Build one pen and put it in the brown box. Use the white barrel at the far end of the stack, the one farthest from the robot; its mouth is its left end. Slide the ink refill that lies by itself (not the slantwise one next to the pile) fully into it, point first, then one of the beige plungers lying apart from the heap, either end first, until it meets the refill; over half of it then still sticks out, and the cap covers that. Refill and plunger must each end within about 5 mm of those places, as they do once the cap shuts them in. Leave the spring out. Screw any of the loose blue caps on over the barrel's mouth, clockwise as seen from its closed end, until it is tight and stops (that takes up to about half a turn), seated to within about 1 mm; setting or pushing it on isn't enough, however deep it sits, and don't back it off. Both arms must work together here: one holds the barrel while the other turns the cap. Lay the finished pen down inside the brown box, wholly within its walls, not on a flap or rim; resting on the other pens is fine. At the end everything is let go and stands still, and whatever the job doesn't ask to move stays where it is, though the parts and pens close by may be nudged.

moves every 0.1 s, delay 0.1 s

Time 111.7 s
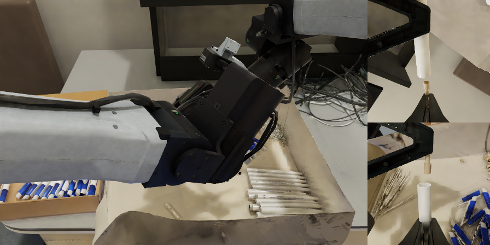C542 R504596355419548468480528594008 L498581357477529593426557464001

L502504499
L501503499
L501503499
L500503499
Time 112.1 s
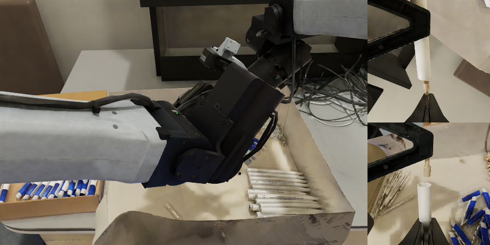C542 R504596355419548468480528594008 L498582357478529593426557464001

L500503499
L500502499
L501502499
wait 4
R500500500499501499493 L500501499
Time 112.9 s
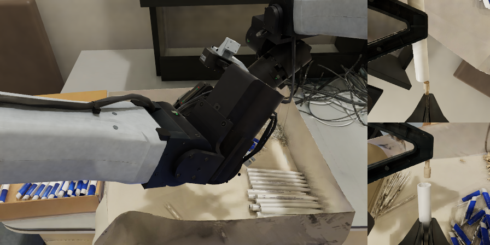C542 R504596355419548468480528594008 L498582357478530593426557464001

R500500500497502499493 L499500500500500500499
R500500500497502499493 L499500500
hold
L503501500499501499499
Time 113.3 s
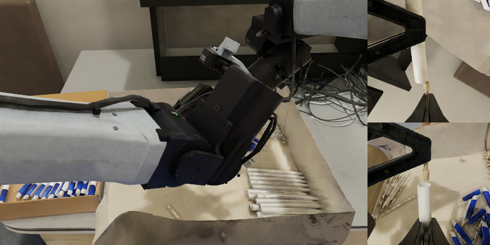C542 R504596355419548468481530593008 L498583357478530593425556464001

L506503500498504498499
L507503500498504498499
L506503500498503498499
L505502500499501495499
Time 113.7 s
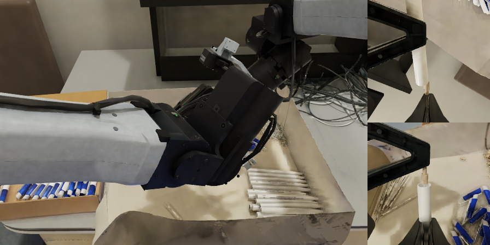C542 R504597355419549468482531593008 L499583357480532593425556465001

L505501500500500492499
L505502500500500490499
L505502500501499488499
L505502500500499489499
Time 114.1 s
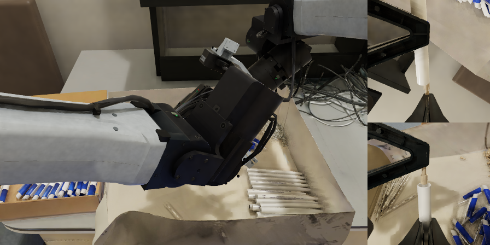C542 R504597355419549468482531593008 L499583357480532593428559464001

L505501500500500490499
L503500500500501497499
L502499500499502502499
L502499500499502503499
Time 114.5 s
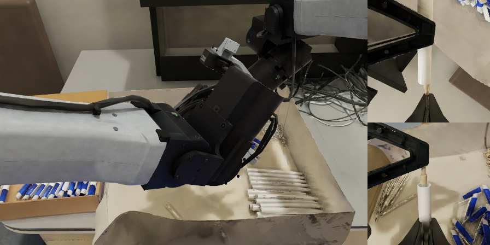C542 R504597355419549468482531593008 L499583357480532593431563464001

L503500500
L503500500
L503500500
L503500500
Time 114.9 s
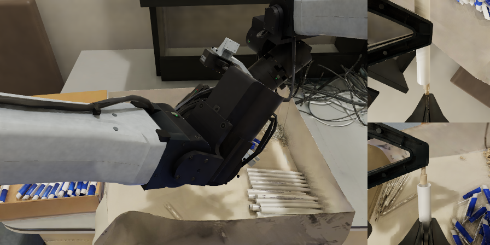C542 R504597355419549468482531593008 L499583357480532593430561464001

L503500500
L503500500
L503500500
L502500500
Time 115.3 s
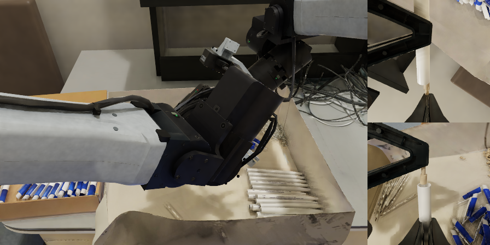C542 R504597355419549468482531593008 L499583357481532593429561464001

L502499500
L502499500
L502499500
hold
R501501500501499499493 L501500500499501502499
R502503501502499498493 L500501500499501504499
R502503500 L500501500499501504499
R502502500 L500501500499501503499
R502502500
R502502500
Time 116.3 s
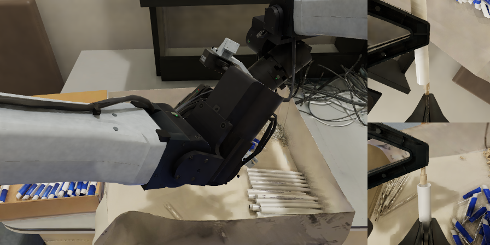C542 R504597355419549468482531593008 L499583357481532593427559465001

R502502501
R502502500
R502502500
R502502500
R502502500
R502502500
R502502500
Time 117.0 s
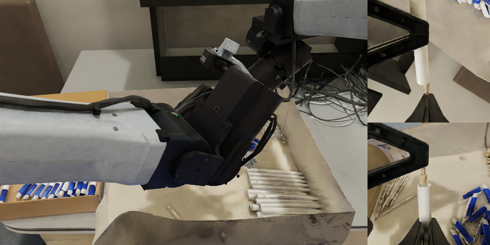C542 R504597355419549468482531593008 L499584357481532593427558465001

R501502500
hold
hold
hold
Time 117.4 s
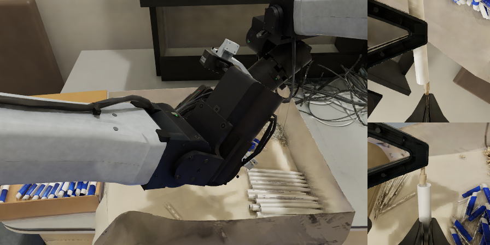C542 R504597355419550468482531593008 L499584356481533593426558465001

R502502500 L497498500502498501499
R503504501501500497493 L494496500503497502499
R502504501501500497493 L494496500503496502499
R502504501501500497493 L494496500503496501499
R502502500 L495497500502497501499
R501501500500500499493 L496498500502497500499
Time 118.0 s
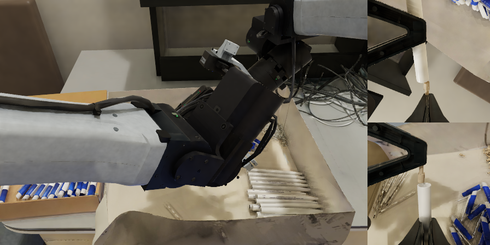C542 R505598355420551468482530594008 L499584356481533593426557465001

L495498500502497500499
L496497501502497500499
L496497501502497500499
L496496501503497500499
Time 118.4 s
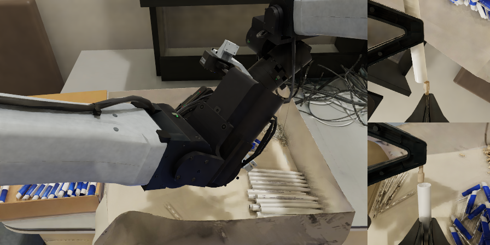C542 R505598355420551468482530594008 L499584356481533592425556464001

L496496501503497499499
L496496501503497499499
L496496501503497499499
L496496501503497499499
L496496501503497499499
L496496501503497499499
L497497501503498499499
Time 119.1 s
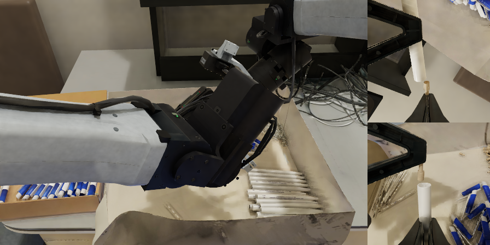C542 R505598356420551468482530594008 L499584356480533592425556464001

L498498501
L498499500
L498501500
L498502500
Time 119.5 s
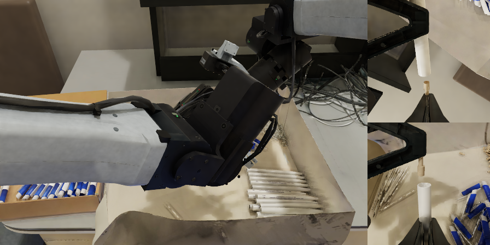C542 R505598355420551468482530594008 L499583356480531593427558465001

L498502499
L498502499
L497502499
L497502499
L498502499
L498502499
L498502499
R501501501503498500493 L501503500499500497499
R501502501506496501493 L503505500499501494499
R501502501506496501492 L504505500498501494499
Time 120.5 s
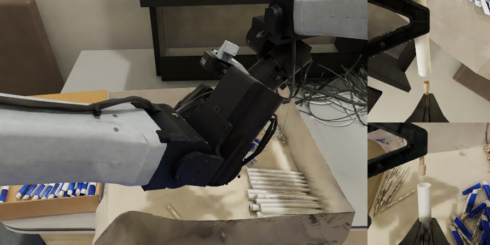C542 R505598355421552468481530594008 L499583357480531593427559465001

R501502501505497501493 L504506500498502495499
R500501501503498500493 L503505500498502497499
L502504500
L502504500
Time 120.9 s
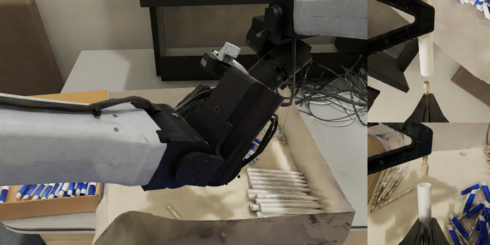C542 R505598356421553468479526594008 L499583357480531593430561464001

L502504500
L502504500
L502504500
L502504500
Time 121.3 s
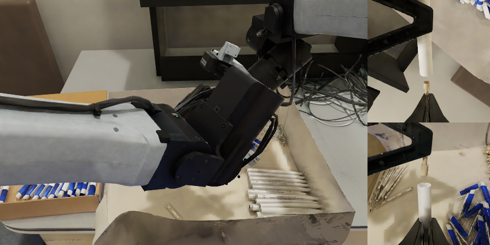C542 R505598356421553468479525594008 L499583357480531593430562464001

L502504500
L501503500
L500503500
L499502500
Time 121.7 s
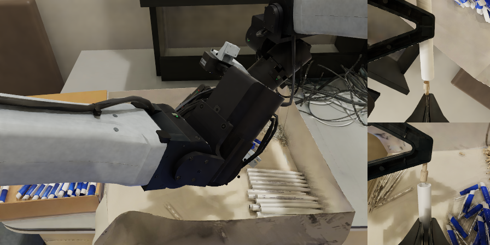C542 R505598356422553468478525594008 L500584356482533593430562465001

L499502500
hold
L498501500
L498501500
L498501500
L498501500
L498501500
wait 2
L498501500500500502499
R500500500501499501493 L499501499499500503499
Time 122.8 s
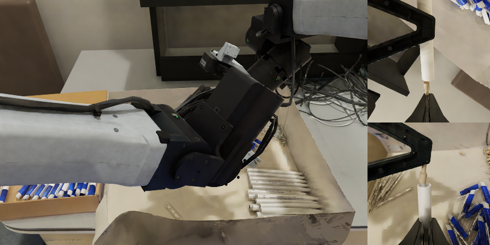C542 R505598356422553468478525594008 L500584356483533593430562465001

R500499500
R499498500500500503493
R498496499500500503493
R497495499499500504493
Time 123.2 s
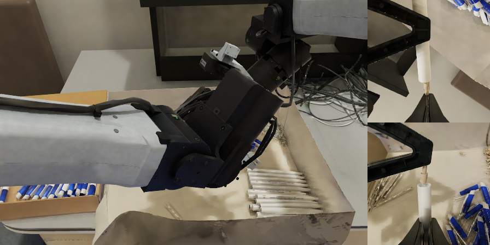C542 R505598356422553468478524594008 L500585356482534593429561464001

R497494499499500505493 L500498501
R496493498498500506493 L500497501501500500499
R496493498498501505493 L501497501501499498499
R496493499498501505492 L501497501502499497499
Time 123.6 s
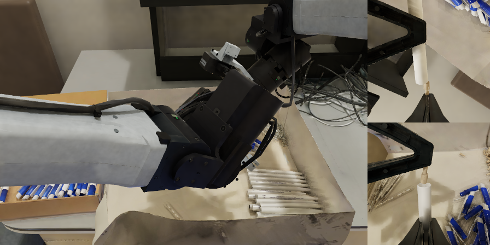C542 R505598356421552468477524594008 L499585356482534592429560464001

R497494499498501505493 L501497501502499497499
R497495499498501504493 L501497501502499497499
R497495499498501504493 L501497501502499497499
R497495499498501504493 L501497501502499497499
R497495499498501504492 L501497501501499497499
R497495499498501504493 L501497501501499497499
R497495499498501504492 L501497501
R497495499499500504493 L501497501
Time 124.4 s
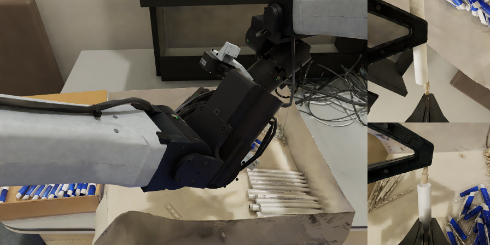C542 R505598356421552468477524594008 L499585356482534592430561464001

R498496499499500503493 L502498501
R498497499499500503493 L502498501
R498497499 L502499501
R499497499 L502499501
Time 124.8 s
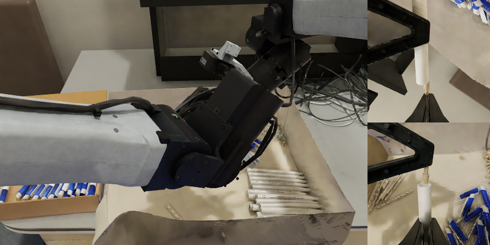C542 R504597356420551467477524594008 L499584356481533592431562464001

R499497499 L502499501
R499497499 L502499501
R499497499 L502500501
R499497499 L502500501
R499498499 L502500500
R499498499 L502500500
R499498499 L502500500
R499498499 L502500501
R499498499 L502501501
R499499499 L502501500
L502501500
R499499499 L502501500
L502501500
L502501500
L502502500500501497499
L503503500500500495499
L503503500500499492499
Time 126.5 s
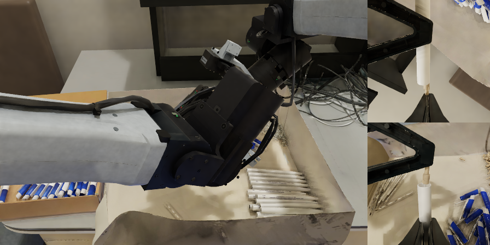C542 R504597356420550467477525594008 L499584356481533593431563464001

R499499499 L503503500501499490499
R499499499 L503503500501499490499
L504503500500499490499
L504503500500499491499
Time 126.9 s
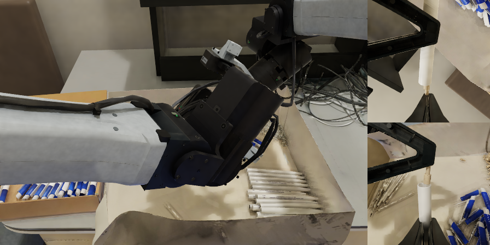C542 R504597355419549467477525594008 L499583356481533592437568463001

L504503500500500491499
L504503499500500492499
L504503500500500492499
L505503499500501494499
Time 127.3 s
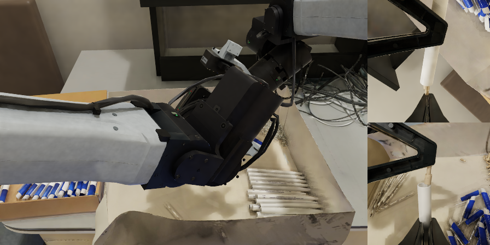C542 R504597355419549467477525594008 L499583357481533592443573462001

L505503499499501495499
L504503499499502499499
L503502499499503501499
L503502500499503502499
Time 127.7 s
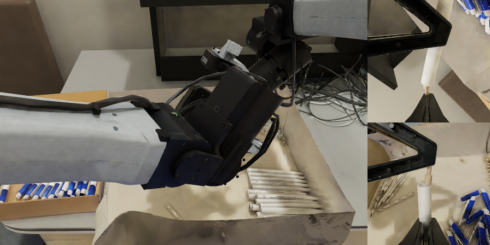C542 R504597355419549467477525594008 L499583357481533592445575462001

L503502499499503502499
L503503499499503501499
L503503499
L503503499
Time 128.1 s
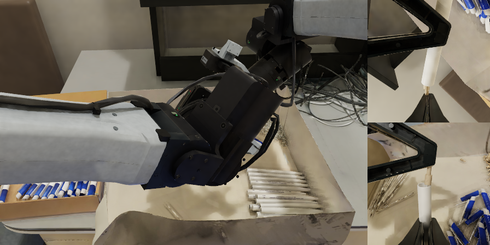C542 R504597355419549467477525594008 L499583357481533592444574462001

L503503499
L503503499
L503503499
L502503499
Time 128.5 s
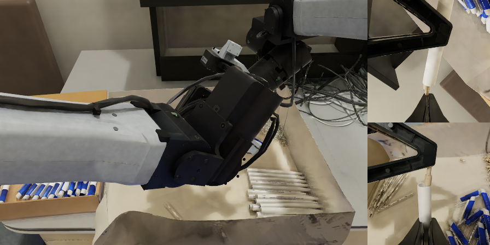C542 R504597355419549467477525594008 L499583357481533593444574463001

L502503499
L502503499
L502503499
L502503499
R501501500501500499493 L501502499499501501499
R502502500501500498493 L500500499500501503499
R502502501499502497493
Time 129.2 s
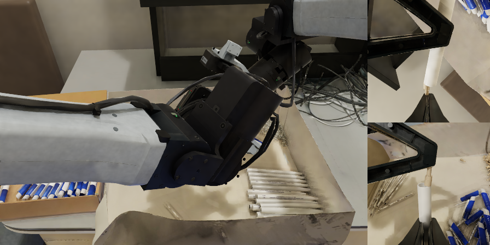C542 R504597355419549467477525594008 L499583357481533593443573463001

R502502501497503496493
R502501501497503496493
R502500501498503497493
R502500501499502497493
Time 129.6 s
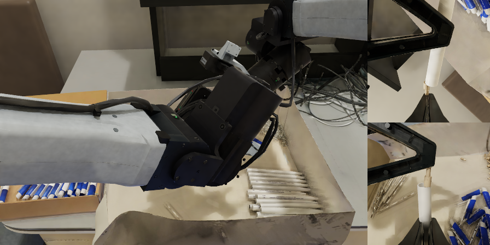C542 R504597355419549467478527594008 L499583357482532593442572463001

R502500501499502497493
R502499502
R502499502
R503499502
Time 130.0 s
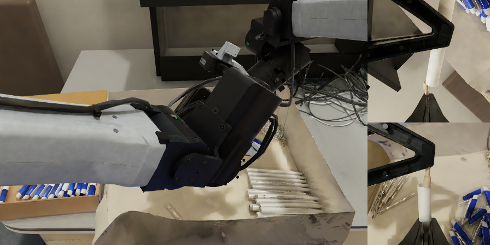C542 R504598355419549467479528594008 L499583357482532593441572463001

R503499502
R503499502
R503499502
R503499502
R503499502
R502499502
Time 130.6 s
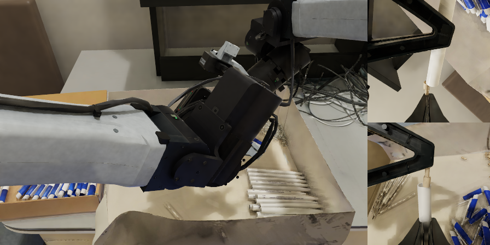C542 R504598355419549467479529593008 L499583357482532593441572463001

R502499502
R502499502
R502498502
R502498502
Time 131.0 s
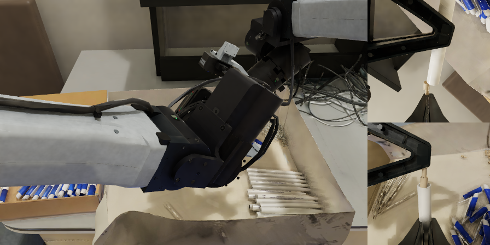C542 R504598355420550467480530593008 L500583357482532593441572463001

R503502501502500498493 L496497500501498500499
R504506501501500497493 L493495500502497501499
R504506501501500497493 L491496499502497504499
R504505500 L489496499501496506499
R503504500 L489494499501497507499
R502502500 L491493500501497507499
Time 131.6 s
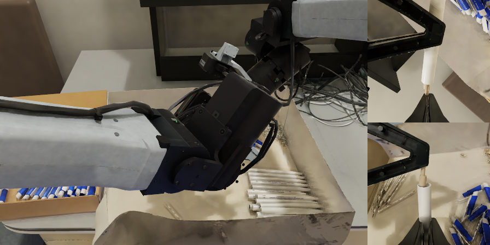C542 R504598355420551467480529594008 L499585356481533593440570463001

R501502500 L492494500501497506499
R501501500500500499493 L494495500501497505499
R502501501 L494495500502497504499
R502501501 L494494501502497503499
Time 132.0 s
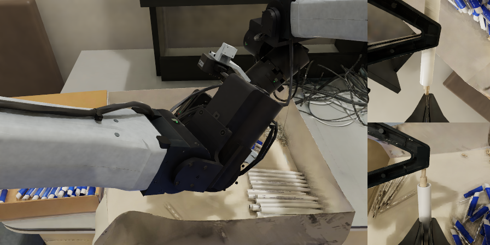C542 R504598355420551467480530593008 L499585356481533592437568463001

R503501502 L494494501502497503499
R503501502 L494494501502497503499
R503501502 L494494501502497503499
R503501502 L494494501502497503499
R503501502 L494494501502497503499
R503501502 L494494501502497502499
R502501502 L495494501502497502499
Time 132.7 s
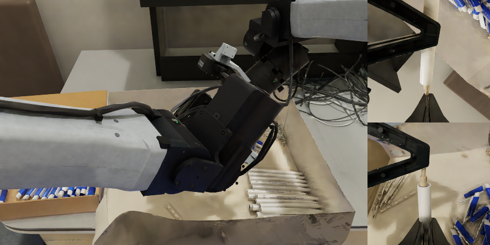C542 R504598355420551467480530593008 L498585356480532592437568463001

R502501501 L496495501
L497496501
L498496502
L498496502
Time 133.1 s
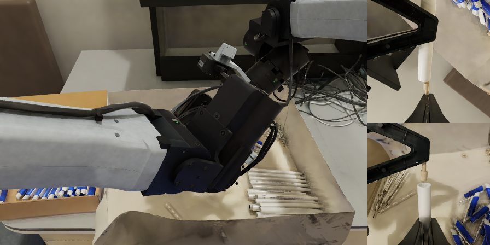C542 R504598355420551467480530593008 L498585356479532592436567462001

L498496502
L498496502
L498496502
L499496501
L499497502
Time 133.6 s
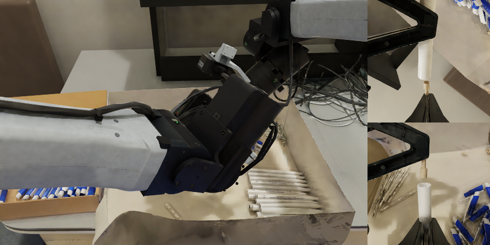C542 R504599355421551467480530593008 L497584356478531592436567462001

L500497502
L500497502
L500497502
L500497502
L500497502
L500497502
L500497501
L500498501
hold
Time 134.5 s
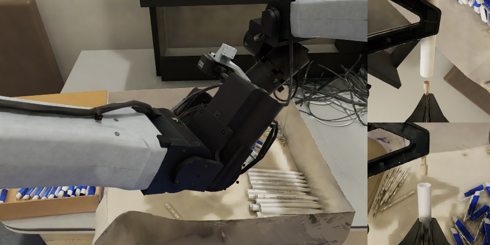C542 R504599355421551467480530593008 L497584356478531593436567462001

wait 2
R500500500501499501493 L502501501499501499499
R500500500503498501493 L504503500498503498499
R500500500503498501493 L504503500498503499499
L504504500498503499499
L503503500
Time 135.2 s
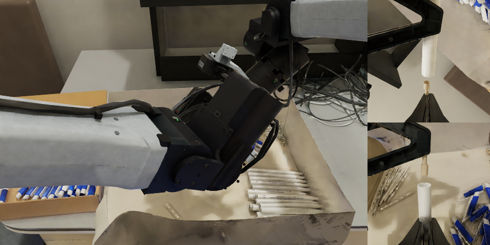C542 R504599355421551467479528594008 L498583356478531593436567462001

R500500500501500500493 L503503500499502499499
L503503500
L503503499
L503503500
L503503500
L502503500
L503503500
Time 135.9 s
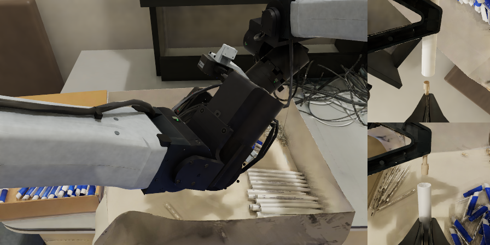C542 R504599355421552467479528594008 L498584356478531593436567463001

L503503500
L503503500
L503503500
L503503500
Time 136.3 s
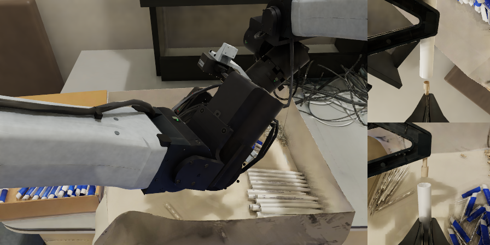C542 R504598355421552467479526594008 L498584356478531593436567463001

L503503500
L502503500
L501502500
L500502500
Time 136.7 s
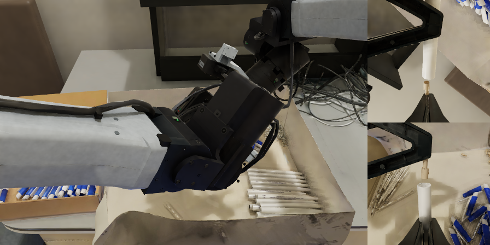C542 R504598355421552467479527594008 L498584356479531593436567463001

hold
L500502499
L500502499
L499502499
L499502499
L499502499
L499502499
R499499500498501501493 L499502499
R499498500497501501493 L499502499
R498497500497501502493 L499502499
R497496499497501503492 L499502499
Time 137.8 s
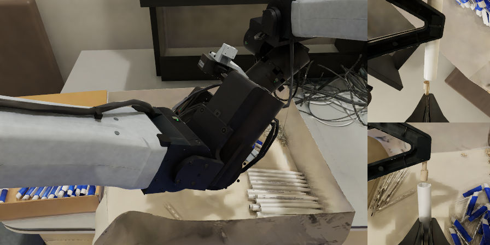C542 R504598355421552467479528594008 L499584356480531593436567463001

R496495499497501503493 L499502500499501502499
R496495499497501504493 L500501500498502504499
R496495499497501504492 L501500500498503505499
R497495499497500504493 L502500499498503506499
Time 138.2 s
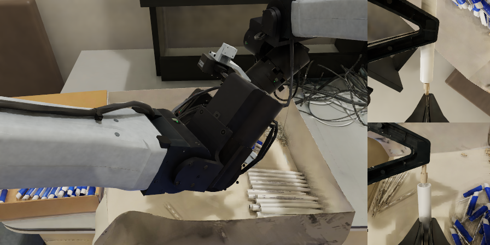C542 R504598355421551467480529594008 L499585356480532593434566463001

R496495499498500504493 L501500500498503507499
R497495499498500504493 L501500500498503507499
R497495499498500504493 L500500500498503506499
R497495499498500504493 L501500499498502505499
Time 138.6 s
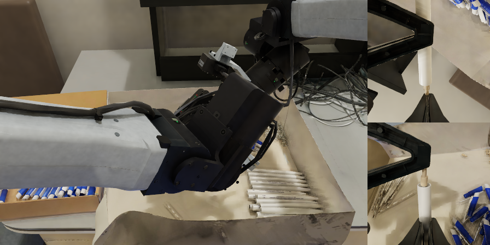C542 R504598355420551467480529594008 L499585356481532593430561464001

R497496499498500503493 L500500499499501503499
R497496500498500503493 L499500499500500500499
R497496500498500503493
R497496500498500503493
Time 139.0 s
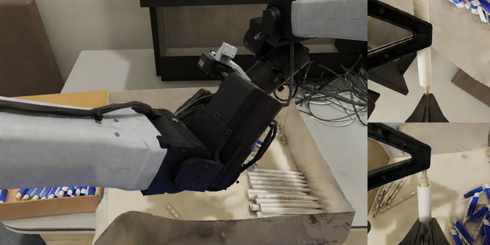C542 R504598355420551467480529594008 L499585356481532593428560464001

R497496500498500503493
R497496500498500503493
R497496500498500503493
R498497500
